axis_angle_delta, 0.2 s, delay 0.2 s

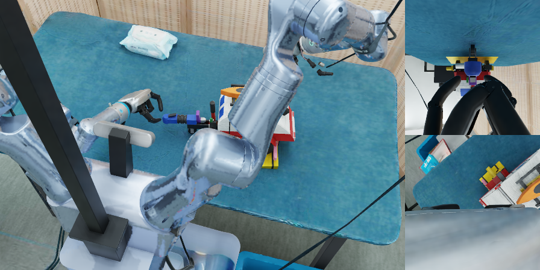R 378 -288 348, -25 -14 -96, 52 81 -25, 32, tips -8 96 116, -25 121 141, -25 80 84, -39 82 69, -57 80 62. L 383 56 84, 17 -87 -46, 98 19 0, 34, tips 27 92 117, 56 119 141, 46 80 85, 53 84 62, 67 80 48. Camera -353 -277 1058, 57 15 -80, 27 -96 1

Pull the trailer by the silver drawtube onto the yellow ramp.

right position: 2.3 -3.9 -1.5; rotation: 0.68 0.30 0.67 0.5; gripper: 9.5; thumb: -0.5 -1.4 1.5; index: 0.0 2.4 0.3
left position: -0.4 3.0 2.2; rotation: 0.49 0.82 0.31 0.4; gripper: 9.7; thumb: 0.7 -1.3 1.5; index: -0.1 2.5 0.4
